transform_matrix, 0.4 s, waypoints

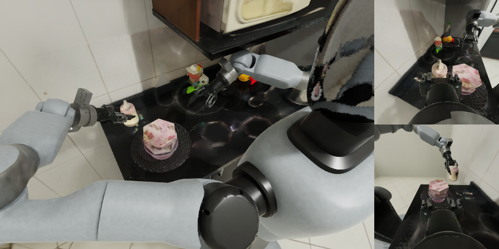R 449 -11 193, -3 85 -52, 100 3 0, 64. L 565 238 199, 29 -73 -62, -93 -37 -1, 61. Camera -54 318 811, 55 -33 -77, -52 -86 0
right matrix: -0.015 0.999 -0.030 0.449 0.519 0.033 0.854 -0.011 0.855 -0.002 -0.519 0.193; gripper: 0.064
left matrix: 0.222 -0.931 0.290 0.565 -0.578 -0.365 -0.730 0.238 0.785 -0.006 -0.619 0.199; gripper: 0.061

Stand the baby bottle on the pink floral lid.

right matrix: -0.017 0.999 -0.037 0.448 0.512 0.040 0.858 -0.012 0.859 -0.004 -0.512 0.193; gripper: 0.063
left matrix: 0.136 -0.977 0.167 0.472 -0.601 -0.215 -0.770 0.177 0.788 0.004 -0.616 0.228; gripper: 0.048
